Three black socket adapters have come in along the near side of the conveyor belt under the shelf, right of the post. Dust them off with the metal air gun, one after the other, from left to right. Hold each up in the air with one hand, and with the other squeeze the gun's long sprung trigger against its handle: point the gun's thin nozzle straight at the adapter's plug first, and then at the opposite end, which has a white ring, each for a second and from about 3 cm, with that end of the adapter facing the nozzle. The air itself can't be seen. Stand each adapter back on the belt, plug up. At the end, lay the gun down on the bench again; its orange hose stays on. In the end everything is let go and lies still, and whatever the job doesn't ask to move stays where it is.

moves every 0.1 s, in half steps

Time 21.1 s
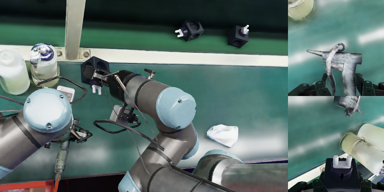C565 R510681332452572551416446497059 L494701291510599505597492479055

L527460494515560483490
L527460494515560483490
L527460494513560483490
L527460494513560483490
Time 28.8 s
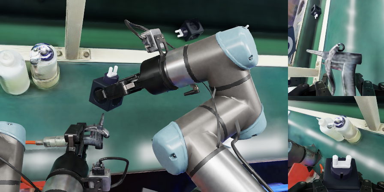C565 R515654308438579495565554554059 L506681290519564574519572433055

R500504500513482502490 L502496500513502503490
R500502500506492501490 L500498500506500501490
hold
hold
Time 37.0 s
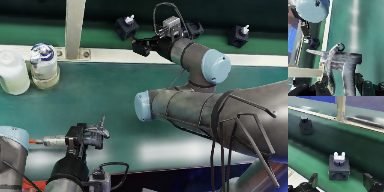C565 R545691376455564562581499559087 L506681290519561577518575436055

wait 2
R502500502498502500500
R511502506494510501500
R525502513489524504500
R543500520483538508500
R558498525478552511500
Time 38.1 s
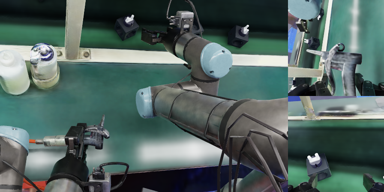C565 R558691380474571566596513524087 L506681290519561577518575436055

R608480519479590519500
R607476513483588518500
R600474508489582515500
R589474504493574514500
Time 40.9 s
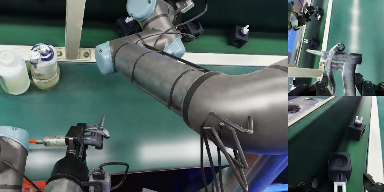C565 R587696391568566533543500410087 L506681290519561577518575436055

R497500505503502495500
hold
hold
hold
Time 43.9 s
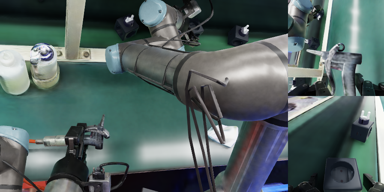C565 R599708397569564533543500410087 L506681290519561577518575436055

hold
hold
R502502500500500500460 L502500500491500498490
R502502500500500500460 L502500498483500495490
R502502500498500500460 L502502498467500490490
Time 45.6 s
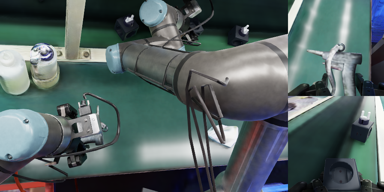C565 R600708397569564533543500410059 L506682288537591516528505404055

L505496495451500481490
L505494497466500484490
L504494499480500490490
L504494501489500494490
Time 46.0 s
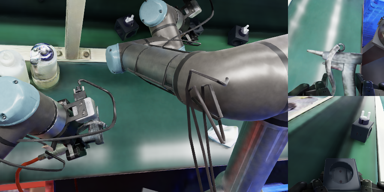C565 R600708397569564533543500410059 L507682288543590501528488405055

L502496502495500497490
L502496502
hold
hold
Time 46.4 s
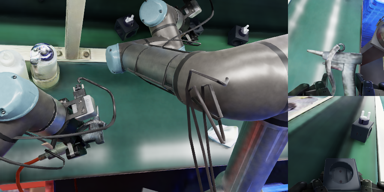C565 R600708397569564533543500410059 L507682288544590500528486405055

R499478496
R500456492
R503438465501490504490
R505424442504480509490
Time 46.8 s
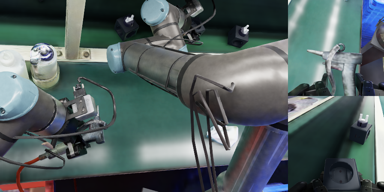C565 R600704395568565534544500410059 L507682288544590500528486405055

R506414407508464517490
R509406382511454522490
R509406376511452524490
R509408376511452524490
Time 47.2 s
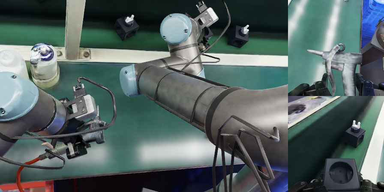C565 R601694383556569546558507419059 L507682288544590500528486405055

R508430407508464519490
R504452438506476511490
R501472465504486507490
R501484484503492504490
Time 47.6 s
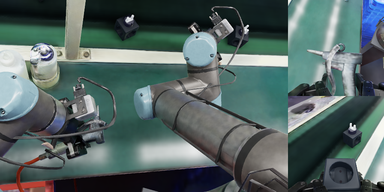C565 R601687374546571554567513427059 L507682288544590500528487405055

R501492494
R500494498
R500496500
hold
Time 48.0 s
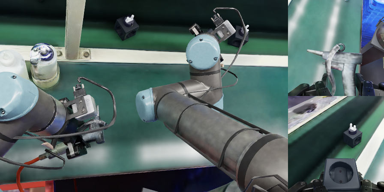C565 R601687373544571555568514428059 L507682288544590500528487405055

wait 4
R482500500502498500490
R432498497505488505490
R362496491509472513490
R282490473514454520490
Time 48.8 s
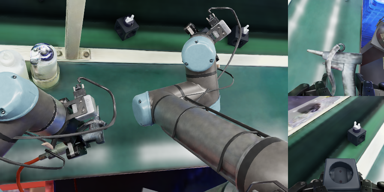C565 R594686373540570558571516431059 L507682288544590500528487405055

R212486446518436529490
R259488449515446525490
R228484418514436530490
R303488434511452522490
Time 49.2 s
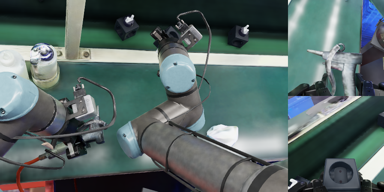C565 R563685367517569570583529452059 L507682288544590500528486405055

R272484401510440529490
R255482368509432533490
R301486385508444529490
R296484360506438531490
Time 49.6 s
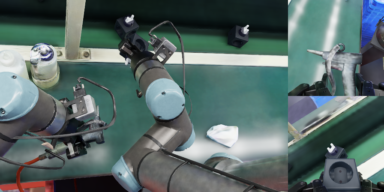C565 R536683355491567574588541474059 L507682288544590500528486405055

R314484350504438532490
R333484350502440530490
R368486372501450524490
R414490409499466516490
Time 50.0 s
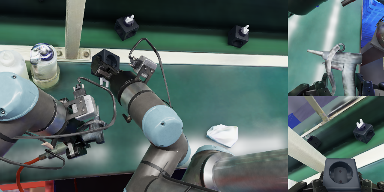C565 R515681338466563570586551496059 L507682288544590500528486405055

R450494443500480510490
R476496470501490504490
R489498484
R494498493
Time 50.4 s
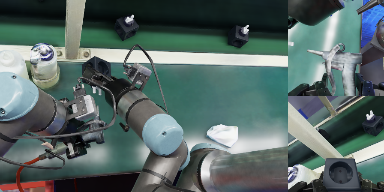C565 R511680333460562567584554501059 L507682288544590500528486405055

R499500496
hold
hold
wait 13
R500488498483498508490
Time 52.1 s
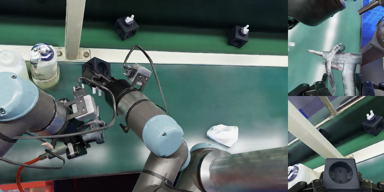C565 R511680333459562567584554502059 L507682288544590500528486405055

R499476496468498513490
R501460485455498517490
R505446476445498519490
R509438465439500521490
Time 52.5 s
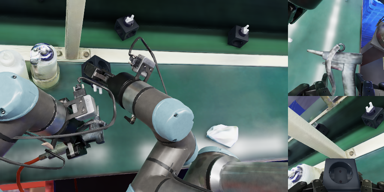C565 R511677332455570556581558493059 L507682288544590500528486405055

R511432455437500519490
R514432446434502517490
R515434442434504516490
R516436438431504514490
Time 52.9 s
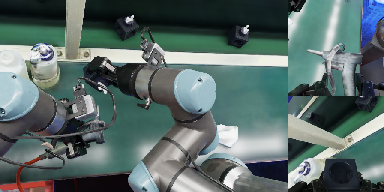C565 R512669326450579536577560477059 L507682288544590500528486405055

R515440434431504512490
R515442432431504510490
R516444429432506508490
R516444429432506506490
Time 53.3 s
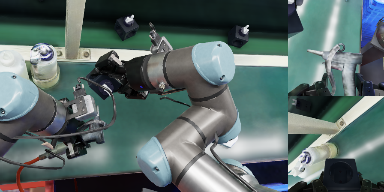C565 R514663318447584513574553459059 L507682288544590500528486405055

R516446429431506502490
R515452436433506499490
R512458440432506497490
R510470457449504498490
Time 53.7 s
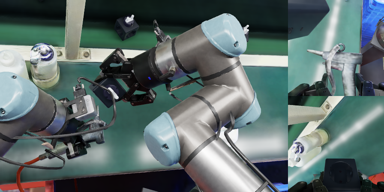C565 R515657310447584490573540444059 L507682288544590500528486405055

R507480472465504499490
R503488485479502498490
R503494493490502500490
R501496496
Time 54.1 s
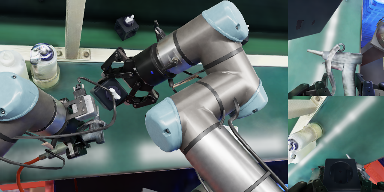C565 R516655308447583482572533439059 L507682288544590500528486405055

hold
hold
R500500500487520495490 L500500500509500502490
R500500500473542489490 L500500500517500505490
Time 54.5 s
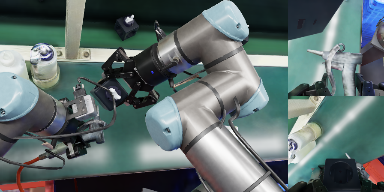C565 R516655307447582481571531436059 L507682288544590501528488405055

R500500500454572483490 L498500502531500510490
R500500500438598476490 L498502502542500514490
R500502500427614472490 L498502502551500518490
R498502500420626469490 L499500504557500519490
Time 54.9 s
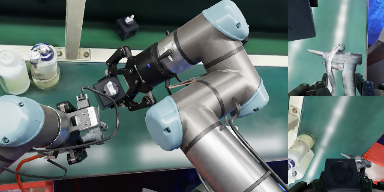C565 R516655307447583481544507410059 L507682288538591515528504404055

R498502502416630470490 L499498504561500518490
R498502502414634469490 L501498504561500518490
R500500502414634469490 L501496504563500518490
R500500502414634469490 L500496502563500518490
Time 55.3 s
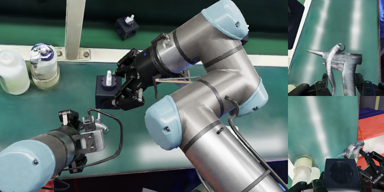C565 R516655307447583480489470405059 L506682289531587538526530408055

R500500500421624471490 L501494504563500518490
R500500500429612474490 L500494502563500518490
R500500500449580482490 L500492502563500518490
R500500500467552488490 L502492502563502518490
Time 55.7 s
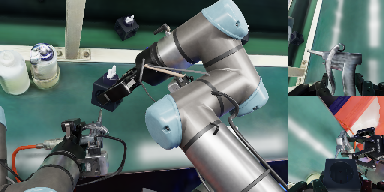C565 R516655307447582480446449433059 L506682290524577559523555420055

R500502500482528493490 L502492502557502517490
R500502500491514496490 L502494502550502516490
R500502500498506498490 L502496500537500511490
L502496500524500507490
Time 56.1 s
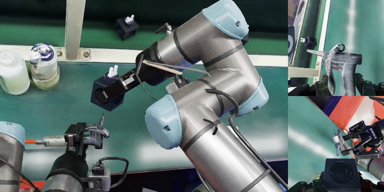C565 R516655307447582480439447442059 L506681290519564574518572433055

L502498500513500503490
L502498500506500501490
hold
hold
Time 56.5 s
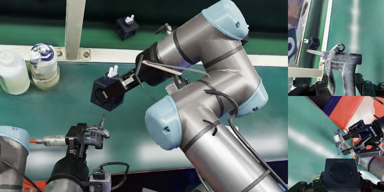C565 R516655307447583481438447442059 L506681290519561577518575436055

hold
hold
hold
hold
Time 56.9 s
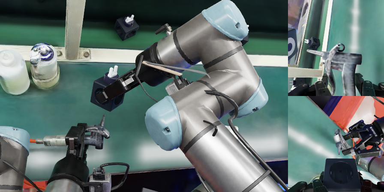C565 R516655307447583481439447441059 L507681290519561577518575436055

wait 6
R500504510500502498490
R505514534503508495490
R514532571508516490490
R527554615515526483490
R545576660522538477490
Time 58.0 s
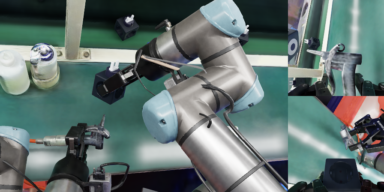C565 R518658315449585486434451444059 L507681290519561577518575436055

R567596701527548472490
R593612734532560469490
R579590688527548474490
R600598702529556474490
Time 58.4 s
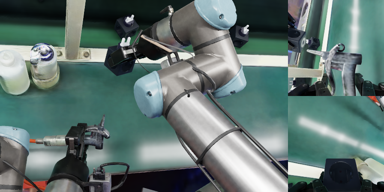C565 R526670339459591506418466455059 L507681290519561577518575436055

R627604713533564471490
R606582670526552476490
R636590685532562475490
R663596689535568472490
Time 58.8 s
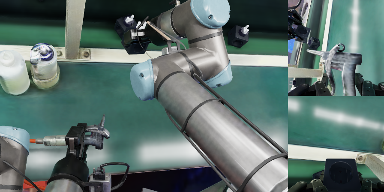C565 R540681362473593526406480473059 L507681290519561577518575436055

R637576650528556478490
R664582652532564477490
R684582644534568477490
R710586639538574476490
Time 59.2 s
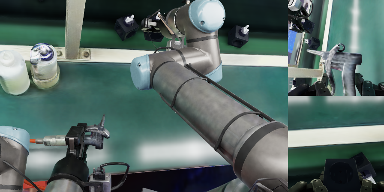C565 R559692381491590543400492497059 L507681290519561577518575436055

R670566604531560481490
R675564587531560481490
R669558570529556484490
R665554556530554486490
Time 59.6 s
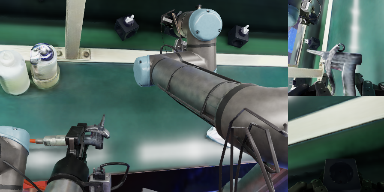C565 R581700393511583554403498522059 L507681290519561577518575436055

R648546543526548487490
R614534528520538490490
R577522515513524493490
R544512507507514496490
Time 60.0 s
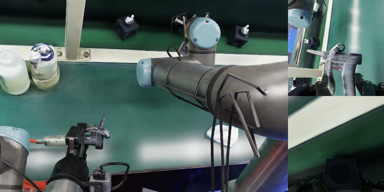C565 R596704397524577559408500538059 L507681290519561577518575436055

R523506503504508497490
R513504502
R506502501
hold
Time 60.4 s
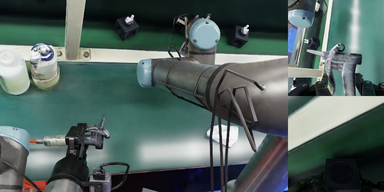C565 R598705398526576559409500540059 L507681290519561577518575436055

hold
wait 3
R498502500 L500500500491500498490
L500502498483500495490
R498504500 L500502498472500491490
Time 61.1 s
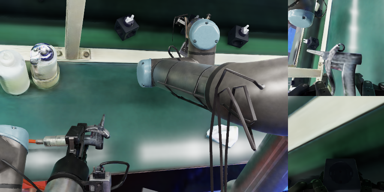C565 R598705398527576559409500541059 L507681290519563575518573434055

R498506500 L500502498463500487490
R498506500 L500502498463500487490
R500508500 L502500498458500486490
R500508500 L502500498458500486490
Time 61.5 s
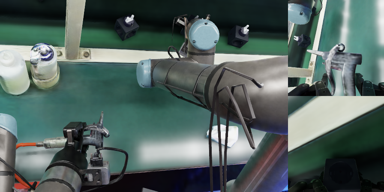C565 R598706398527576559409500541059 L506682290523573564522561423055

R500508500 L502500498461500488490
R500508500 L501500496458500486490
R500508500 L501500496458500486490
R500506500 L501500496460500486490
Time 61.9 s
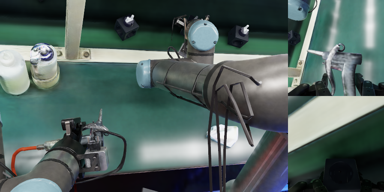C565 R598707398527576559409500541059 L507682289527582551525545414055

R500506498 L501500496456500484490
R500506498 L501500496452500483490
R500506498500500500529 L501498496445500481490
R500504498500500500529 L503498495441500479490
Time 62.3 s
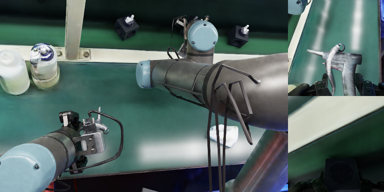C565 R598707398526576559409500541059 L507682289532589534527525407055

R500504498500500500529 L503496495440500477490
R500502498500500500529 L503496495438500478490
R500502498500500500528 L503496495445500481490
R500502498500500500513 L503496495451500481490
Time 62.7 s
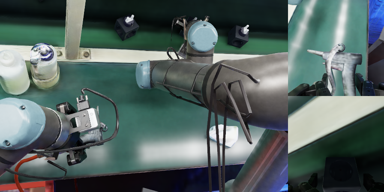C565 R598707398526576559409500541087 L507683288539591511528499404055

L504494497467500486490
L504492499478500490490
L504494501489500494490
L502494502495500497490
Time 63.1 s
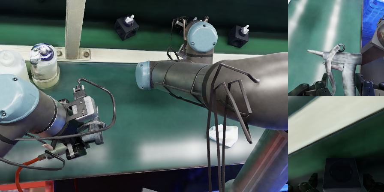C565 R598708398526576559409500541087 L507682288543590500528487405055

L502496502
L502496502
hold
R495480487
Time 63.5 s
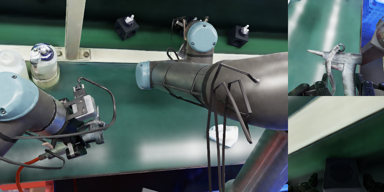C565 R598708397526576559409500541087 L507682288544590500528486405055

R489460474
R478426451
R470398435
R469394429
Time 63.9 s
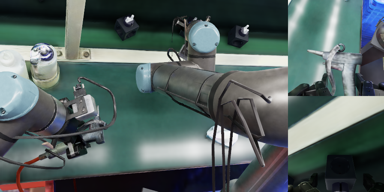C565 R596700393526576559409500541087 L507682288544590500528486405055

R470398431
R479424447
R487450466
R492472481
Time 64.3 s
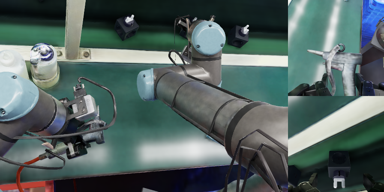C565 R593691386526576559409500541087 L507682288544590500528487405055

R496484491
R499492494
R500494498
hold
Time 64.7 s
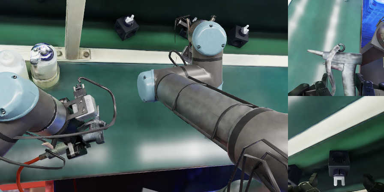C565 R592689385526576559409500541087 L507682288544590500528487405055

hold
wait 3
R511504502500498502500
R540510504501494504500
R583516506501488506500
